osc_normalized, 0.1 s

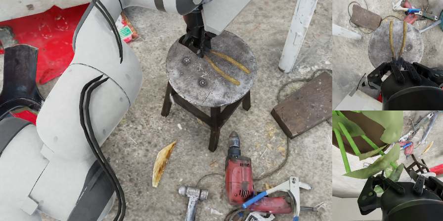R 346 -355 396, 47 3 -88, -1 100 3, 88. L 683 13 311, -8 -18 -98, -89 45 -1, 28. Camera 124 -22 1102, 42 10 -90, 23 -97 0

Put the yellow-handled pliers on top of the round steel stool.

[0.000, 0.000, 0.000, 0.000, 0.000, 0.000, -1.00, 0.002, 0.000, -0.025, 0.000, 0.000, 0.000, 1.00]
